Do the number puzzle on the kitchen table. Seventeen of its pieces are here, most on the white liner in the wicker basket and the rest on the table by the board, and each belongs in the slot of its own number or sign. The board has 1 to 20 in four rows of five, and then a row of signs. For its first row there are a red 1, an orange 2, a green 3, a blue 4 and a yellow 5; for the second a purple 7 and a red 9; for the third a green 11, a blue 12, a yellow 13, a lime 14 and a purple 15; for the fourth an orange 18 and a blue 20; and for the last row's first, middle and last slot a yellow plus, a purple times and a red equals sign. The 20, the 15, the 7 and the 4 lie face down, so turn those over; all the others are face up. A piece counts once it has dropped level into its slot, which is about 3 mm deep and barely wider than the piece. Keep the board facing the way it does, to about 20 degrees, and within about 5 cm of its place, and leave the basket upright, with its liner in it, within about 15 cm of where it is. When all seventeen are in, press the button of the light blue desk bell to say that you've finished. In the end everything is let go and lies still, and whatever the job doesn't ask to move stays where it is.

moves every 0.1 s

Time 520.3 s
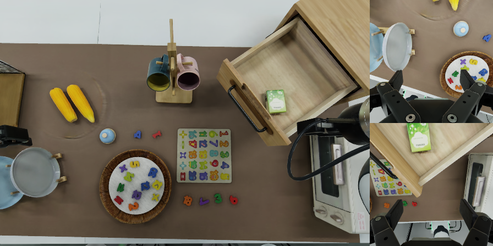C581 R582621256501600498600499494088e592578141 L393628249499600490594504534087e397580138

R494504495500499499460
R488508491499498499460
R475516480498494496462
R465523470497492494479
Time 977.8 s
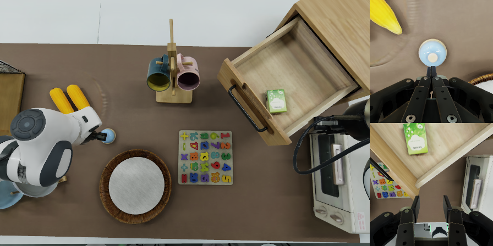C581 R584622257501600499600499495040e592578142 L418689262498600502599502483007e400582149

L501470483498500497540
L502478485498500497535
L502486487498501497521
L503490489498501497508
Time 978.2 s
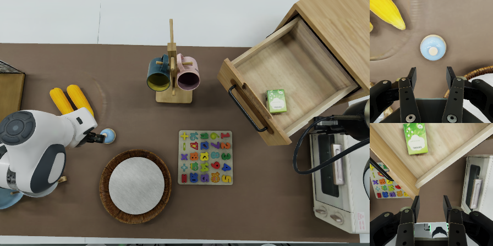C581 R584622257501600499600499495040e592578142 L418684260498600502599502484049e400581145

L503492490498501497500
L503493491498501497500
L503492491498501497500
L503492491498501497500
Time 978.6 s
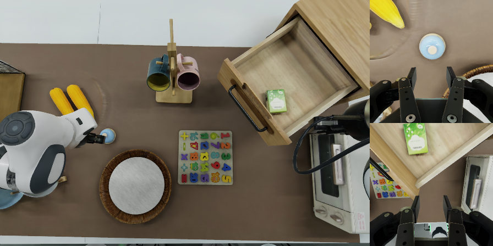C581 R584622258501600499600499495040e592578142 L418684259499600501599501484049e400581145

L502492492
L501494495
L500497497
hold
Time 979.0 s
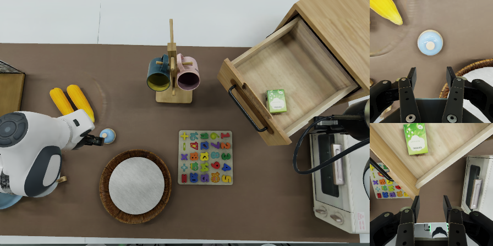C581 R584622258501600499600499495040e592578142 L419682257501600500599499483049e400581143

hold
hold
hold
hold
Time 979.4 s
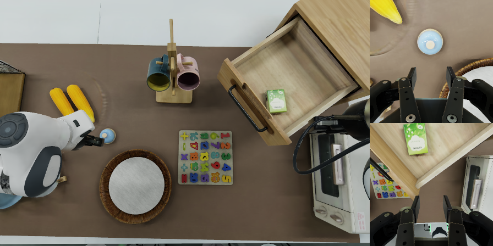C581 R584622258501600499600499495040e592578142 L419682257501600500599499483049e400581143

hold
L500500502
L500500502
L500500502
